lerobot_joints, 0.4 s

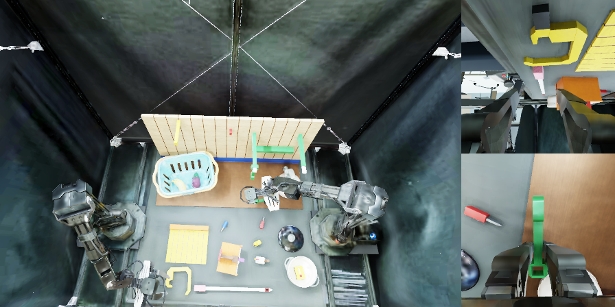R joints -25 2 34 3 50 -37, 129 -175 50, 0 7 -100, 98 19 1, 11. L joints -70 -7 51 -111 -47 64, -230 230 91, -7 -74 -66, 100 -9 0, 44. Camera -216 12 1228, 44 -1 -90, 2 -100 2
{"right_j1.pos": -25.3, "right_j2.pos": 2.2, "right_j3.pos": 33.7, "right_j4.pos": 3.1, "right_j5.pos": 49.8, "right_j6.pos": -36.9, "right_grip.pos": 18, "left_j1.pos": -70.1, "left_j2.pos": -7.4, "left_j3.pos": 51.1, "left_j4.pos": -111.1, "left_j5.pos": -47.1, "left_j6.pos": 63.8, "left_grip.pos": 69}

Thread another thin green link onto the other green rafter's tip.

{"right_j1.pos": -12.3, "right_j2.pos": -2.2, "right_j3.pos": 37.2, "right_j4.pos": -12.7, "right_j5.pos": 61.5, "right_j6.pos": -38.0, "right_grip.pos": 0, "left_j1.pos": -70.1, "left_j2.pos": -7.4, "left_j3.pos": 51.1, "left_j4.pos": -111.1, "left_j5.pos": -47.1, "left_j6.pos": 63.8, "left_grip.pos": 69}
